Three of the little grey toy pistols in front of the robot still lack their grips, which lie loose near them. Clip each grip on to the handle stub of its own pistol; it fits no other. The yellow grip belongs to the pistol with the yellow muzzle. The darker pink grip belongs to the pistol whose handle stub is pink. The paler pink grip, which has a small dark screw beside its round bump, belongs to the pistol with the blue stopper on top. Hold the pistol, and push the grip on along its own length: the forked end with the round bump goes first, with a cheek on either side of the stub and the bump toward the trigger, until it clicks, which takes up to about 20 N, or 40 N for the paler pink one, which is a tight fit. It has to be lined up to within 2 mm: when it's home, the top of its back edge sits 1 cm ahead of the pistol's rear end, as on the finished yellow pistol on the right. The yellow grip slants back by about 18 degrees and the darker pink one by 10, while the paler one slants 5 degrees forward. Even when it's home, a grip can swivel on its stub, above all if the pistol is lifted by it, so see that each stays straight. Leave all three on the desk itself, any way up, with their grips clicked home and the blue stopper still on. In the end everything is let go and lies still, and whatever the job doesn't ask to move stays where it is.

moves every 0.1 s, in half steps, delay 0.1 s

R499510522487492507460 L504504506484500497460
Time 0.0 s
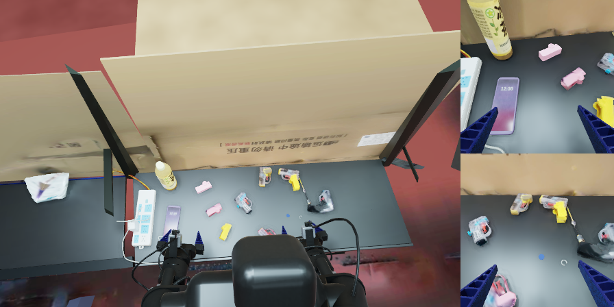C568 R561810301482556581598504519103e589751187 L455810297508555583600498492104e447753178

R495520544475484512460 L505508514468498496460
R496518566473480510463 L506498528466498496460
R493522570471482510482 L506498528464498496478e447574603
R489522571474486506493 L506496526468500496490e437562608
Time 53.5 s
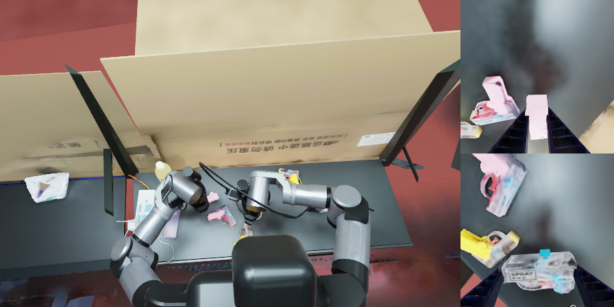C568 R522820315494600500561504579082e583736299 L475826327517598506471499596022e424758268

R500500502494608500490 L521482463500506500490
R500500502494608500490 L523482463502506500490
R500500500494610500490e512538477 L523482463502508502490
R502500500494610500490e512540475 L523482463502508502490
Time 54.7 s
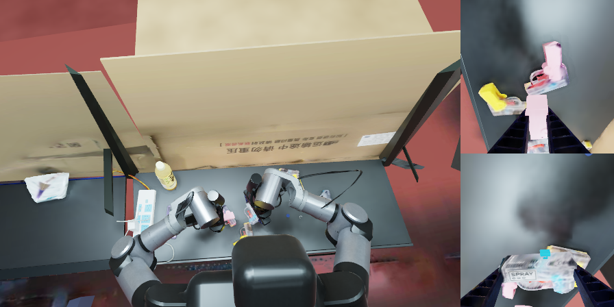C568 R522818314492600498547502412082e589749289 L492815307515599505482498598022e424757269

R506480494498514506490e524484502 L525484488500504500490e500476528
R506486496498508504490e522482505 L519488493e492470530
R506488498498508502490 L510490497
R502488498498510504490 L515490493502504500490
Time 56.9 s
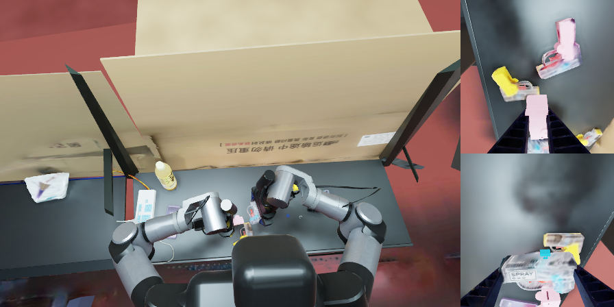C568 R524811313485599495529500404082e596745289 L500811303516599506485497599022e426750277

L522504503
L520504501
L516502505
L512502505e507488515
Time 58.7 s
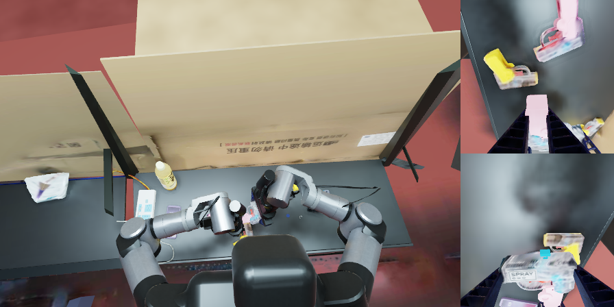C568 R524811313485599495529500404082e596745289 L508811305518598508486495599022e431750281

R475492490499496508490 L526490502503502492490
R471490490499496510490 L528488502503504492490
R469490490499496510490 L532488502503504490490
R469490490499498510490 L530488502503504490490
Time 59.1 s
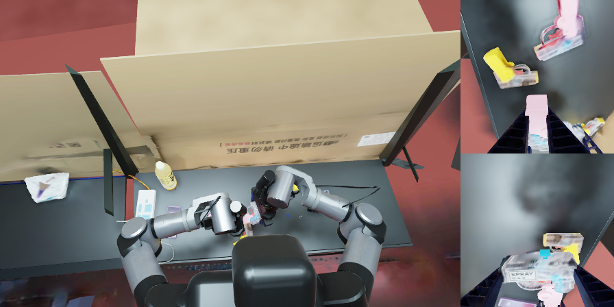C568 R524811313485599495530500405082e596746288 L509811305518598508486495599022e431750281

R469490490499498510490 L530488502503502490490
R469490490499498510490 L528488502503502492490
R468490492499496510490 L528488502503502492490
R468490492499496510490 L528486504503502492490
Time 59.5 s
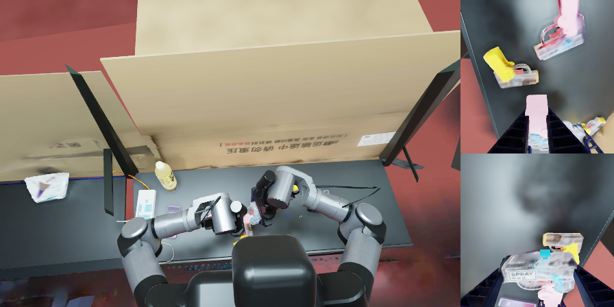C568 R524811312485599495530500405082e596746288 L509811304518598507486495599022e431750281

R468490492499498510490 L528486504503502490490
R468490492499498510490 L526486504503502490490
R468490492499498508490 L526486504503502490490
R468490492499498508490 L528488504503502490490
R469490490499498510490 L528488504503502490490
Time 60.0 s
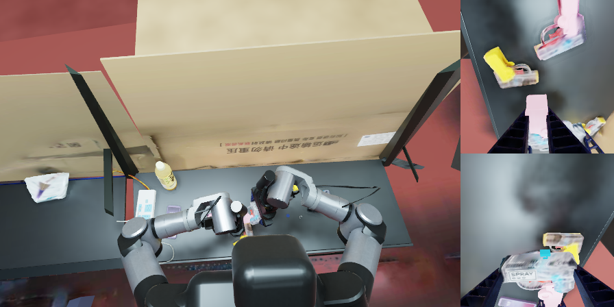C568 R524811313485599496530500405082e596746288 L509811305518598507486495599022e431750281

R471490490499498510490 L528488502503502490490
R471490490499498510490 L528488504503502490490
R468490492497498510490 L528486504503502490490
R468490492497498510490 L528486504503502492490
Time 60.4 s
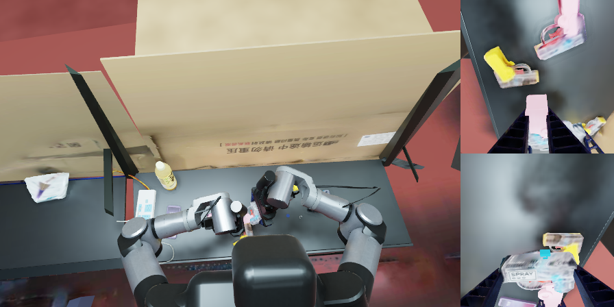C568 R524811312485599495530500405082e596746288 L509811304518598507487495599022e431750281

R468490492499498508490 L526488504503502492490
R468490492499498508490 L526488504503502490490
R469490490499496510490 L526488502503502490490
R469490490499496510490 L526488502503502490490
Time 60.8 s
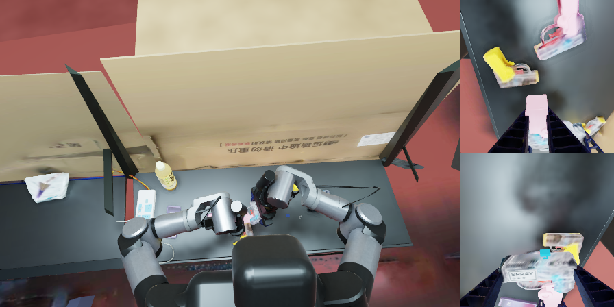C568 R524811313485599495530500405082e596746288 L509811305518598507487495599022e431751281

R469490490499498510490 L526486502503502492490
R469490490499498510490 L526486504503502492490
R481512507500500506490 L521510515502502494490
R497534522500500504490 L516534527502500496490
R508548529498502500490 L510548529500500498490
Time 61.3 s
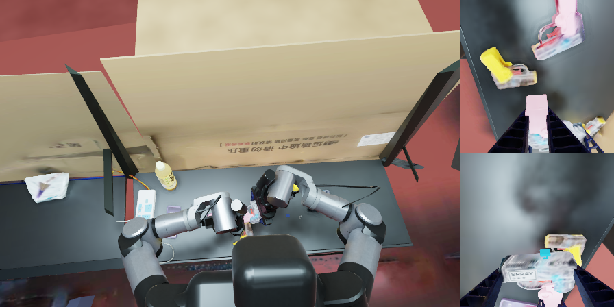C568 R525815315484599496530501405082e596746288 L510815307519598508487494599022e432751281

R507534519 L507534519
R506538524 L508538525
R512552535 L512550535
R512556535 L512554535
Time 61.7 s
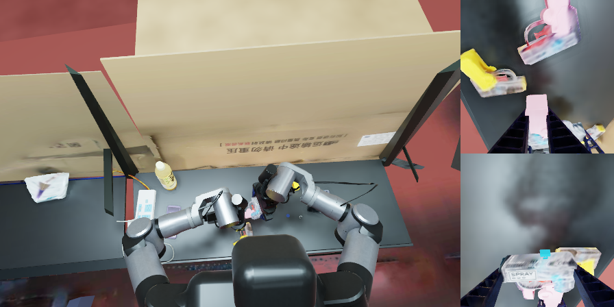C568 R527823321484599495530500405082e594748288 L511823313519598508487494599022e435753280

R508538523 L508538523e524516496
R505532512 L505532512e519518491
R502534506 L502534506
R502534502 L500534502
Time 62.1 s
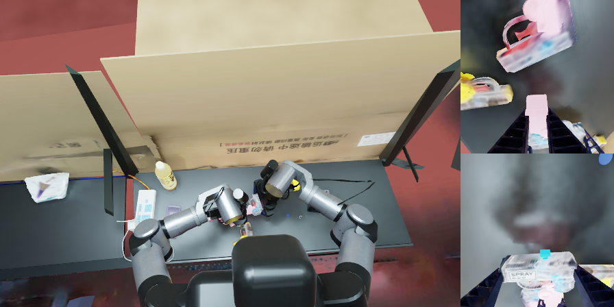C568 R528831325484599495529500404082e591750288 L513831317519598508487494599022e439756280

R502528502 L502528500
R502524500 L502522500
R500520500 L500518500
R500516500 L500516498
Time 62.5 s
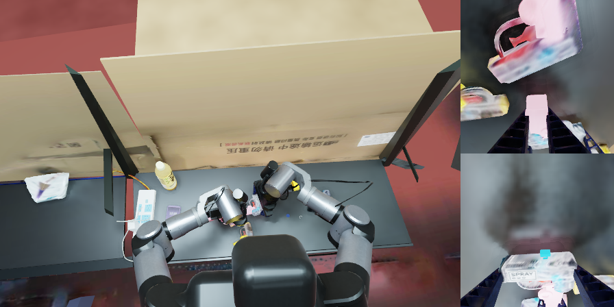C568 R528835325484599495529500404082e589751287 L513835318519598508487494599022e440757279

R502514500 L502514498
R502514500 L502514498
R502514500 L502514500
R502512500 L502512498
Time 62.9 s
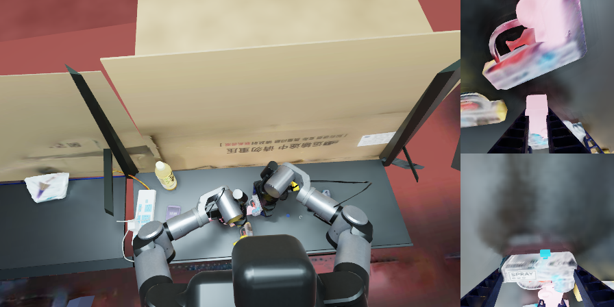C568 R528838326484599495529500404082e588752287 L513838318519598508487494599022e441758278

R500508498 L500508498
R500504498e494510494 L500504498
hold
hold
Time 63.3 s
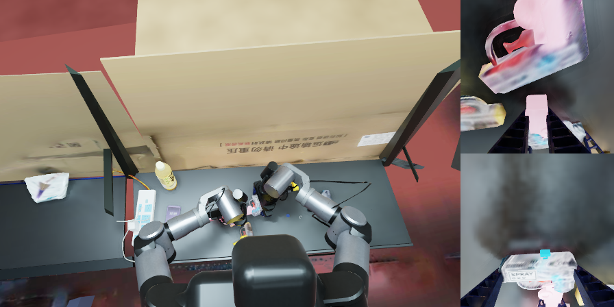C568 R528839326484599495529500404082e588753287 L513839318519598508487494599022e442758278

hold
hold
R500502498500500498521 L500502498498500500523
R500502498500500498521 L500500498498498500523
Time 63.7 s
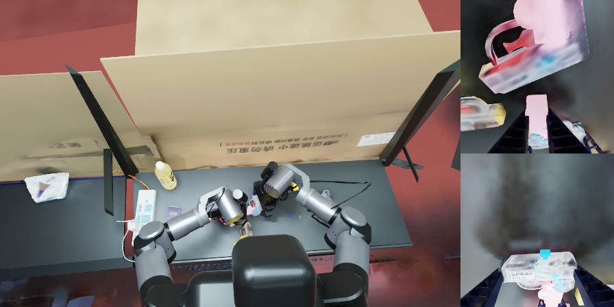C568 R528839326484599495529500404084e588753286 L513839318520598508487495599025e442758278

R500500498500500500518 L500500498500498500519
hold
L496500502
hold
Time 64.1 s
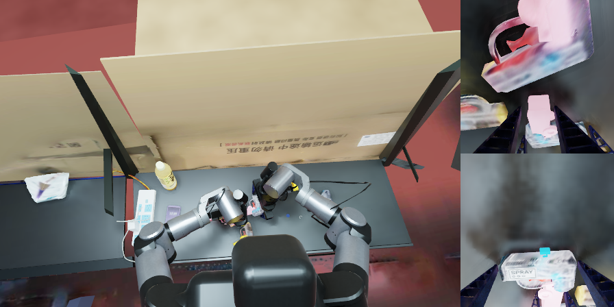C568 R528839326484599495529500404102e588753286 L513839317520598508487495599044e441758278

hold
R502476500 L496474500
R504450502 L494448500
R511432511 L482426505
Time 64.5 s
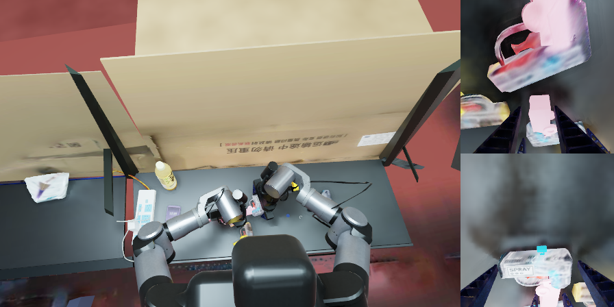C568 R529834325485599495529499404102e590751287 L512834317519598507486495599044e439757279

R519430513 L466418506
R529428516 L445412508
R533426518 L437408510
R539426521 L431406511e444468492
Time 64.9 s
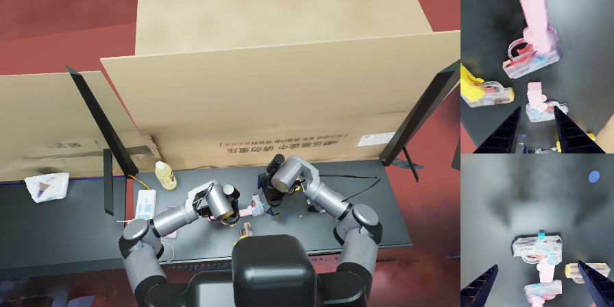C568 R535820328485599495529499404102e595746288 L501818317519598507486496599044e429751279

R539426521 L433406509e449466490
R521456513 L462444503
R504484506 L490482503
L504498500
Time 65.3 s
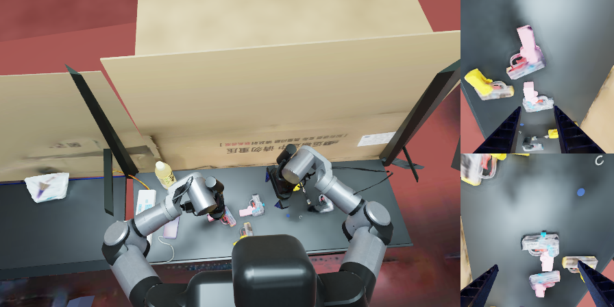C568 R540811330485599495529500404102e600741289 L492806319519598508486495599044e422746278

L502498500
hold
hold
hold
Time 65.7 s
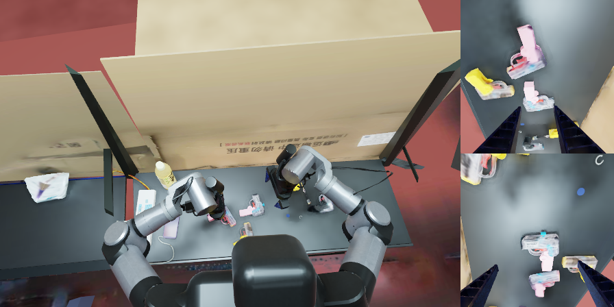C568 R540811330485599495529500404102e600741289 L492806319519598508486495599044e422746278

hold
hold
hold
hold
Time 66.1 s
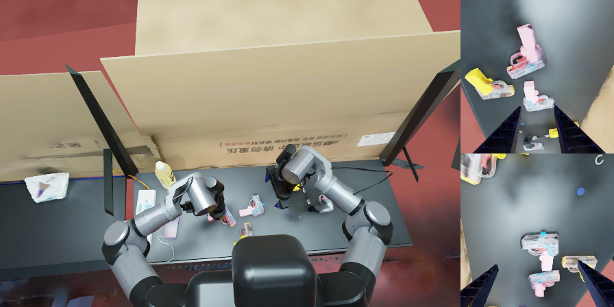C568 R540811330485599495529500404102e600741289 L492806319519598508486495599044e422746278

hold
hold
hold
hold
